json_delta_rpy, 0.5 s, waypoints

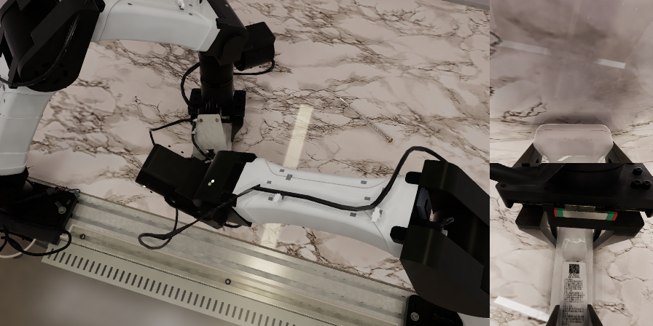R 154 74 69, 62 20 -76, 33 -94 2, 22. L 231 95 15, -33 -10 -94, 24 -97 2, 51. Camera -101 -39 701, 39 9 -92, 28 -96 2

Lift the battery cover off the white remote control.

{"right": {"position": {"x": 5.7, "y": -33.8, "z": -10.8}, "rotation": {"roll": 2.1, "pitch": -7.1, "yaw": -2.3}, "grip": 0.13}, "left": {"position": {"x": -3.5, "y": 5.7, "z": -5.2}, "rotation": {"roll": 1.7, "pitch": 0.6, "yaw": -0.6}, "grip": 0.32}}
